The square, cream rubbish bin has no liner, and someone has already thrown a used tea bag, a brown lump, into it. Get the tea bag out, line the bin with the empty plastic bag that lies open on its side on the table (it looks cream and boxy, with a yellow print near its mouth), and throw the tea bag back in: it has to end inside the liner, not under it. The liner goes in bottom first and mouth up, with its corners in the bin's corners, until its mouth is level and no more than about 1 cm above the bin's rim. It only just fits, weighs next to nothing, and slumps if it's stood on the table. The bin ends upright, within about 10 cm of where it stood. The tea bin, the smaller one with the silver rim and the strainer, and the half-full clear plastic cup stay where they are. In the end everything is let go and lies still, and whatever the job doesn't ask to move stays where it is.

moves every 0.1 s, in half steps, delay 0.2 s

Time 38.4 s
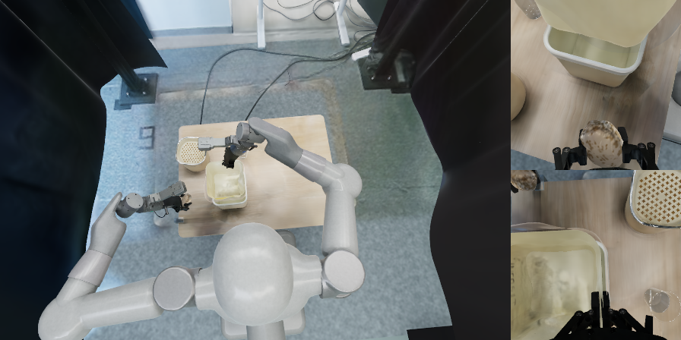C572 R466753338456589492490505599002e564709307 L427775305554581525542500409032e375696215

Re503490501
R505500507
R502500506
hold
hold
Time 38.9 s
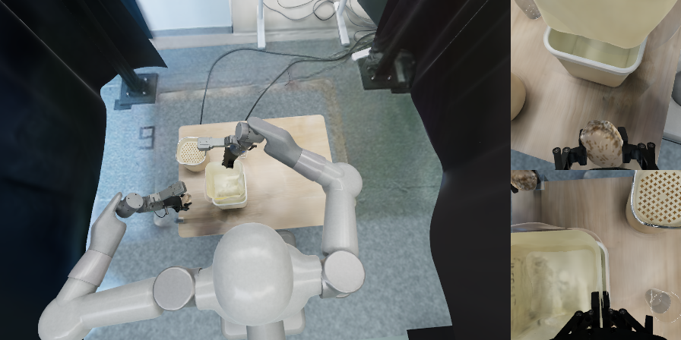C572 R466754338456590491490505599002e564708307 L427775305554581525542500409032e375696215

hold
hold
hold
R501516504
R503534508
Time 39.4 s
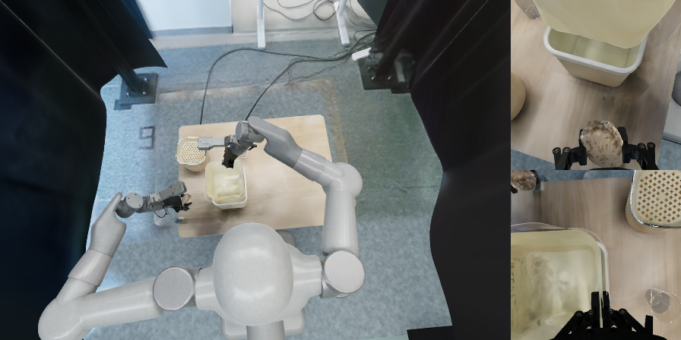C572 R466754338456590491490505599002e564708307 L427775305554581525542500409032e375696215

R504558505
R503572501e506522494
R503558497e508510497
R506556498
R502556499
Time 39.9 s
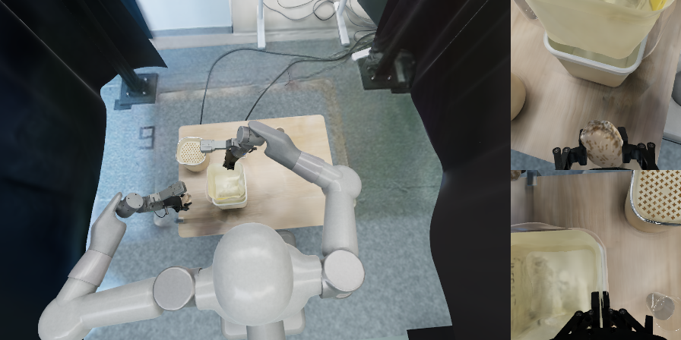C572 R466764340456589491490505599002e564712306 L427775305554581525542500409032e375696215

R501560496
R499534496
R499528496
R499528498
R501530497
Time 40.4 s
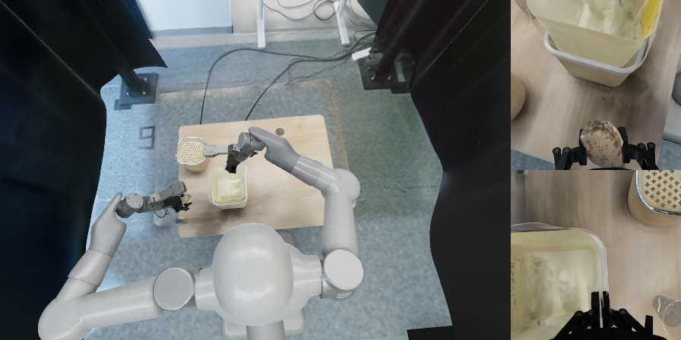C572 R466775340456589491491505599002e565716305 L427775305554581525542500409032e375696215

R499524498
R497520499
R499518496
R499516498e500498500
R499516498e500498500
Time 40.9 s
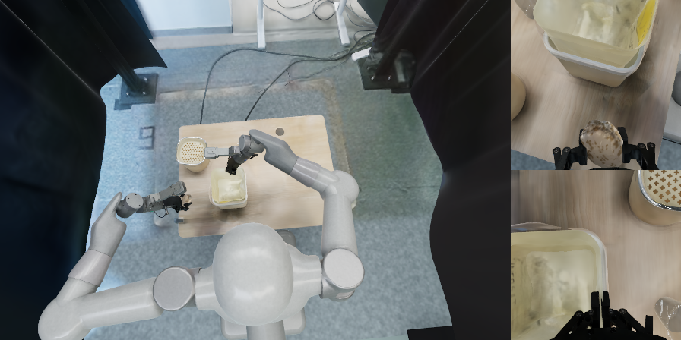C572 R466781340456589491491505599002e564719304 L427775305554581525542500409032e375696215

R501514502
R500510500
R499506498
hold
hold
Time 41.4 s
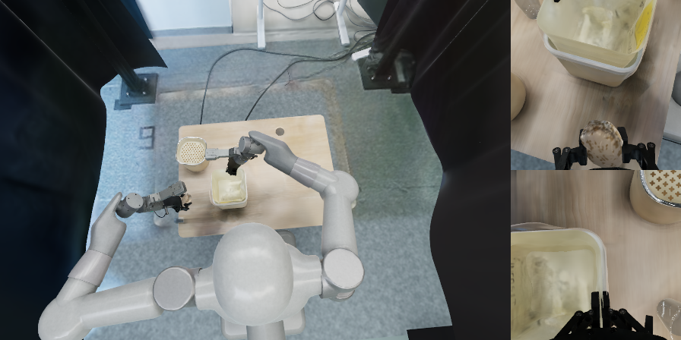C572 R466784340456589491490505599002e564719304 L427775305554581525542500409032e375696215

hold
R499502498500500500522
R499502498500500500522
R499500498500500500517
hold
hold
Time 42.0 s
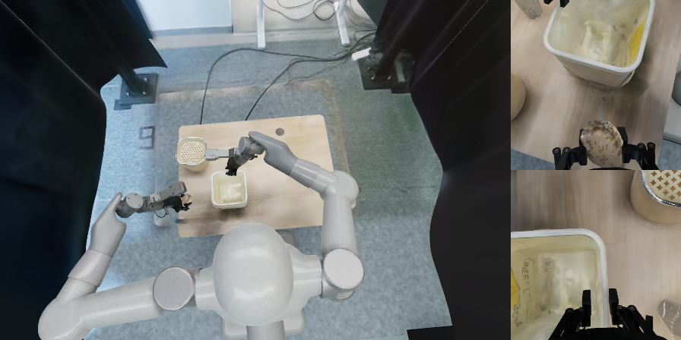C572 R466784340456590491491505599020e564719304 L427775305554581525542500409032e375696215

hold
hold
R503470501
R504440501
R525432499500500506500
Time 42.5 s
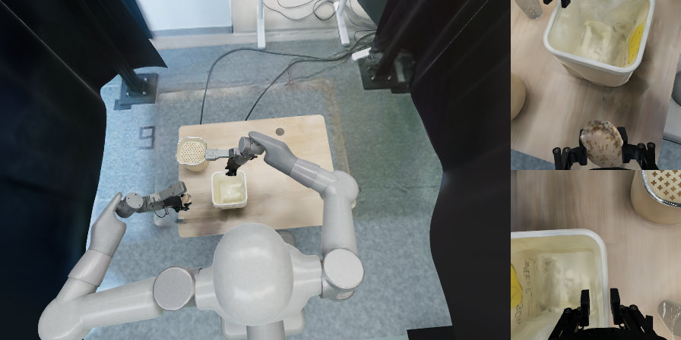C572 R466783339457590491490505599022e565719304 L427775305554581525542500409032e375696215

R547444496500500511500
R547466496499502509500
R550482491499500509500
R562490484498498511500
R576494486498500513500
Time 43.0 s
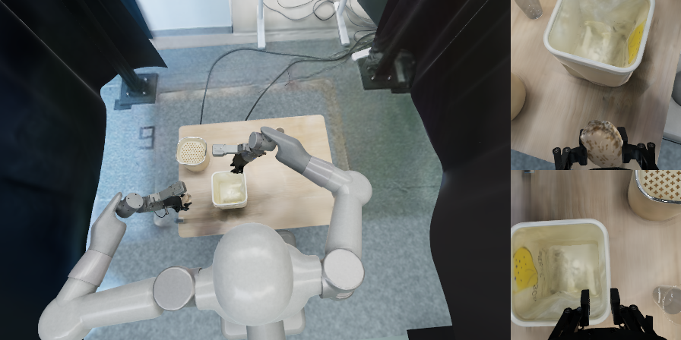C572 R474771338452587491490505599022e575716303 L427775305554581525542500409032e375696215

R549496489499502509500
R547498490497502510500 L513502506501506502490
R559494486498500513500 L526502512499510504490
R576496488498502513500 L533502516498510507490
R549498489499500509500 L522498513499506504490
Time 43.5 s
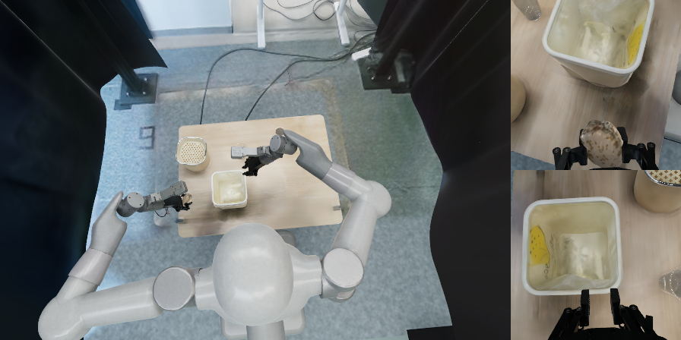C572 R488769335443582490489505599022e591717295 L428775305553581523540500408031e375696217

R549498489497500510500 L533498516498512507490
R558492484498500511500 L547500524498516511490
R576496486498502511500 L559498530498520511490
R549496489499500509500 L539498520500512506490
R550498491499502509500 L537500521500512506490
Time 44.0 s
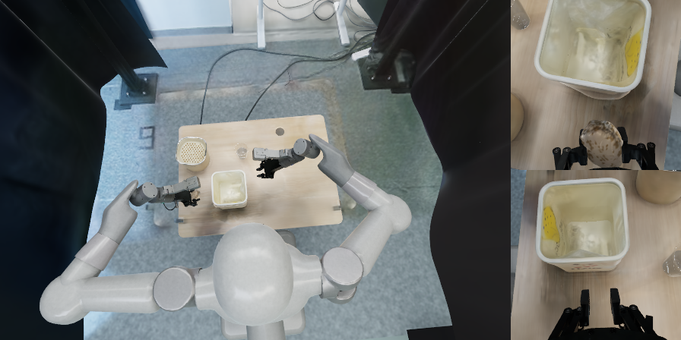C572 R503768332435575489489504599022e605717284 L437776310549586516531500405031e375696229

R559492486498500513500 L545502524497514510490
R572498487498502511500 L554500527498518511490
R550498491498500507500 L537498521499512509490
R539498490498500507500 L529498517498510507490
R538496493498500507500 L527500516498510505490
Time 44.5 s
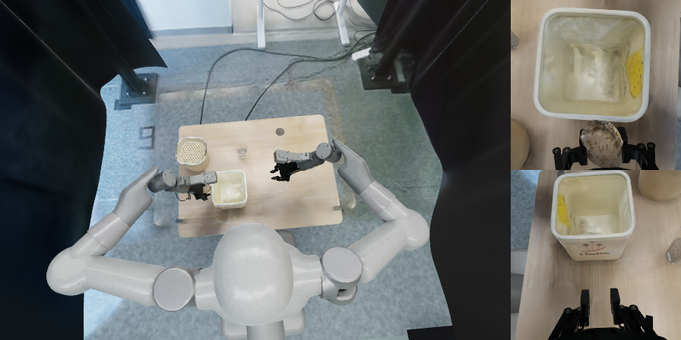C572 R517767329428569489489504599022e615714274 L447776315544589509520501402031e377695246

R540500494498502505500 L529500515499510504490
R530498496498502505500 L522500513499508504490
R527498497499502504500 L519498510499506504490
R521498499 L513498508
R518500498499500503500 L511498507501504502490
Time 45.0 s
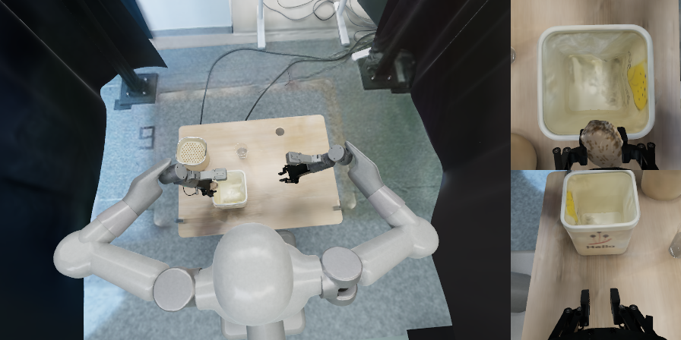C572 R525766327425565488488504599022e618712268 L453776318540591505512500401031e380694255

R516498498 L511498507501504502490
R517500500499502503500e506484494 L511498507499504503490
R515498499e508482493 L511500507499504503490
R515500501501500502500 L508500506
R507498502 L505500502
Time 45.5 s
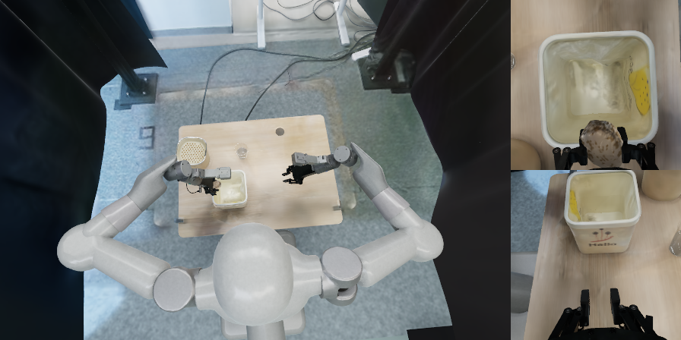C572 R528766326423563488488505599022e620710266 L456776320539592503509500400031e382694259

R504500501
hold
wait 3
L513516502500500511490
L529532503499500520490
L544548499498502524490
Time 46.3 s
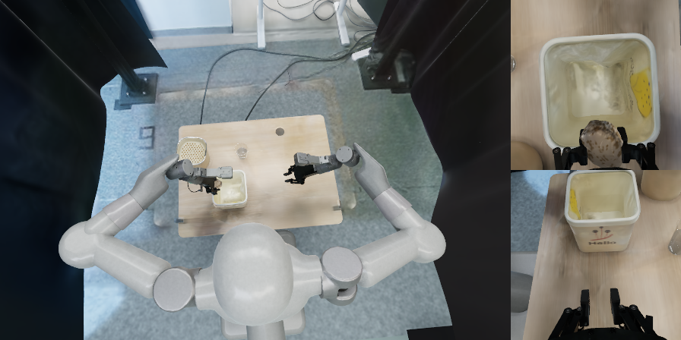C572 R530766326423562488488504599022e620709266 L457777321537593503509500400031e384694262

L546558498497502527490
L537548495497504520490
L527552497497502516490
L519564500497500516490
L518562496496502514490
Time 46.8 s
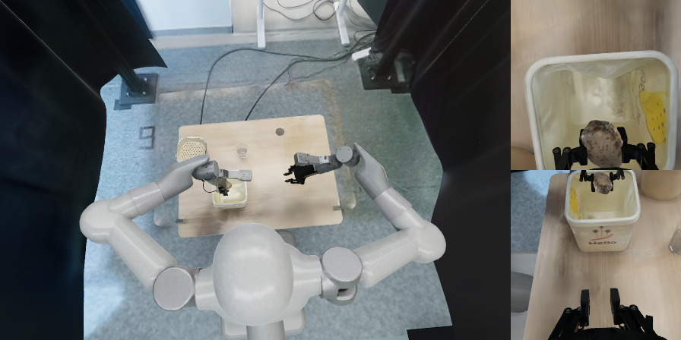C572 R530766326423562488488504599022e620709265 L466788322518598502509501400031e394697277

L509564495497502510490
L501570497498500507490
L500576494498500507490
L501574496
L500574494498500505490
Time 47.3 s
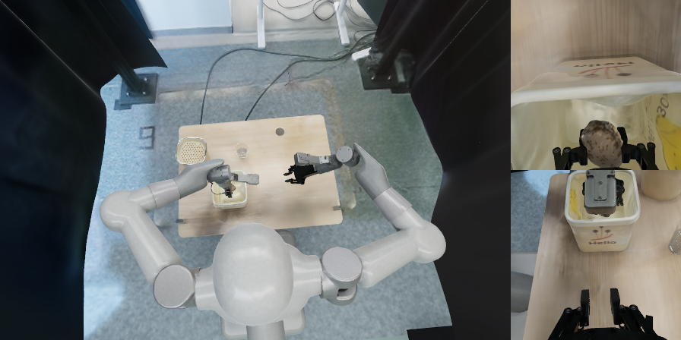C572 R530766326423562488488504599022e620709265 L468804322508600501508501400031e403704284

L498562494
L502548495
L499526498500500500523
L499510496500500500523
L499502498500500500520e503492503
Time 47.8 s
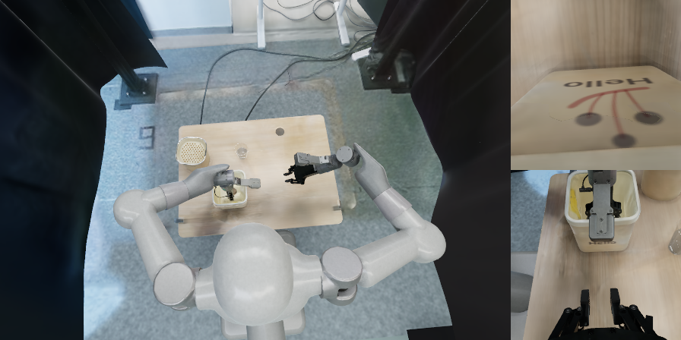C572 R530766326423562488488504599022e620709265 L468818322505600501509500400032e408712286

L499502498500500500505e504490505
hold
hold
hold
L501472497
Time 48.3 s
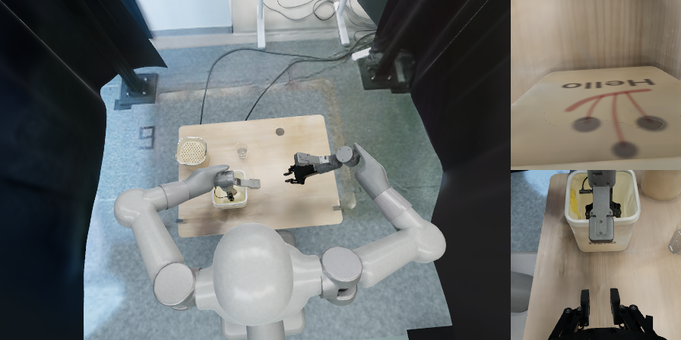C572 R530766326423562488488504599022e620709265 L468819322505600501509501400052e408711286

L501442497
L495408504501502491500
L489390504501502485500
L479380506503498480500
L478378504505498477500
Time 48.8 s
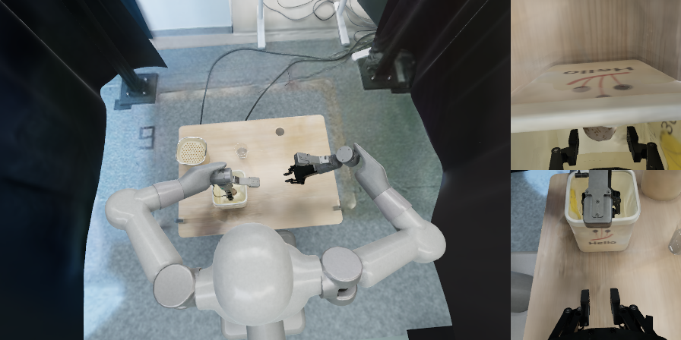C572 R530766326423562488488504599022e620709265 L468806321509600500508499400052e403704284

L476380504504498475500
L478380504504500475500
L486428503504500486500
L495474504502500495500
hold
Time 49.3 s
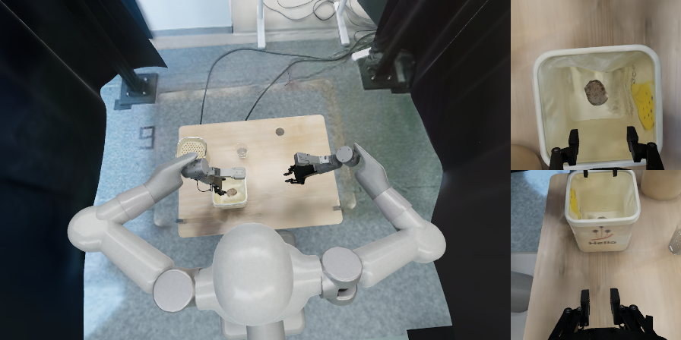C572 R530766326423562488488504599022e620709265 L463778321528596502508499400052e389691271

hold
hold
hold
hold
hold
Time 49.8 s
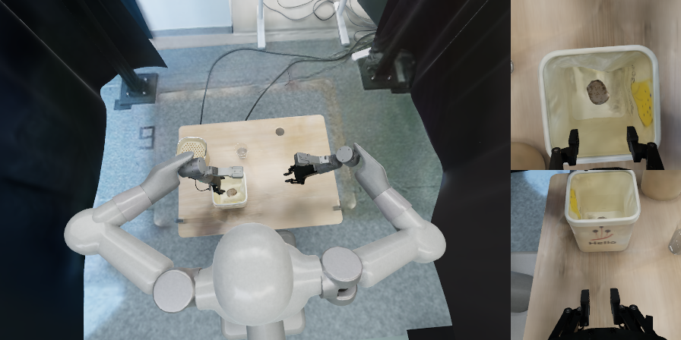C572 R530766326423562488488504599022e620709265 L463776321529596502508500400052e388690269

hold
hold
hold
hold
hold
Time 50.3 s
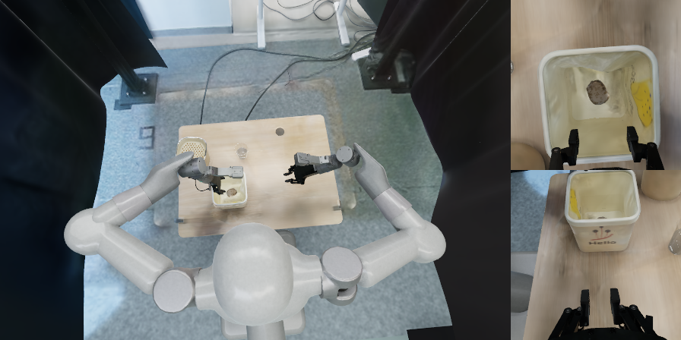C572 R530766326423562488488504599022e620709265 L463776321530596502508500400052e388690269

hold
hold
hold
hold
hold
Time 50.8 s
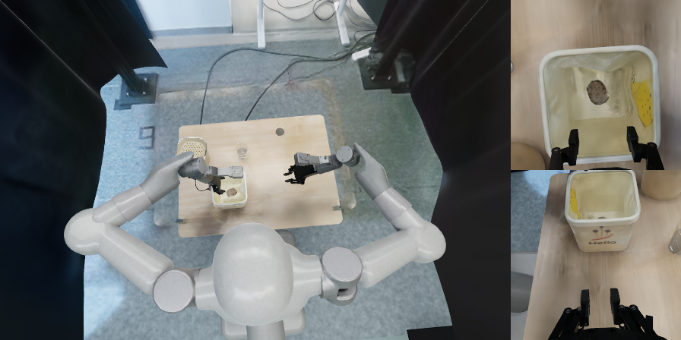C572 R530766326423562488488504599022e620709265 L463776321530596502508500400052e388690269

done
